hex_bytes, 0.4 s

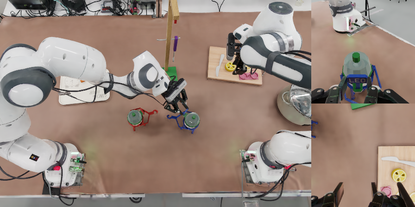R 376 778 478, -1 100 0, 14 0 99, 50. L 129 880 297, 60 62 -51, -65 1 -76, 35. Camera 1045, -1 93 36, 100 1 0

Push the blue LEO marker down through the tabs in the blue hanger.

800800800800800800690768802879800800800FF0
